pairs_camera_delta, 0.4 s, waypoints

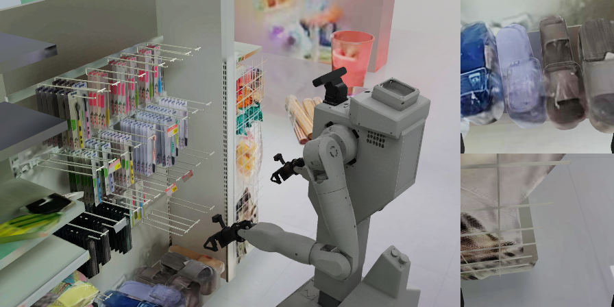R 255 118 3093, -51 27 82, 67 -47 57, 90. L -82 393 2537, -71 35 61, 56 -24 79, 89. Base. Camera 1953, 0 -89 -46

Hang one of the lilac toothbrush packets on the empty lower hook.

R: position x=+0 y=+0 z=+0 grip=-1 | L: position x=+13 y=+13 z=-25 rotation rx=-0.2 ry=-1.2 rz=-0.7 | base forward=+19 left=-4 turn_left=-1.3
